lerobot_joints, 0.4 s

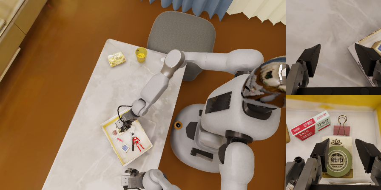R joints 5 88 -79 59 89 -22 13, 564 201 47, 39 47 -79, 76 -65 -1, 43. L joints -34 4 85 -120 -120 25 -50, 410 462 223, 47 18 -87, 34 -94 -1, 58. Camera 361 324 1360, 8 -30 -95, -96 -29 1
{"right_j1.pos": 4.8, "right_j2.pos": 87.6, "right_j3.pos": -79.1, "right_j4.pos": 59.5, "right_j5.pos": 89.5, "right_j6.pos": -22.0, "right_j7.pos": 13.3, "right_grip.pos": 44, "left_j1.pos": -33.9, "left_j2.pos": 4.1, "left_j3.pos": 85.1, "left_j4.pos": -119.6, "left_j5.pos": -120.0, "left_j6.pos": 25.4, "left_j7.pos": -49.9, "left_grip.pos": 59}

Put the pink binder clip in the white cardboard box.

{"right_j1.pos": 6.0, "right_j2.pos": 85.1, "right_j3.pos": -78.6, "right_j4.pos": 64.0, "right_j5.pos": 90.3, "right_j6.pos": -22.5, "right_j7.pos": 15.4, "right_grip.pos": 44, "left_j1.pos": -33.9, "left_j2.pos": 4.1, "left_j3.pos": 85.1, "left_j4.pos": -119.6, "left_j5.pos": -120.0, "left_j6.pos": 25.4, "left_j7.pos": -49.9, "left_grip.pos": 59}
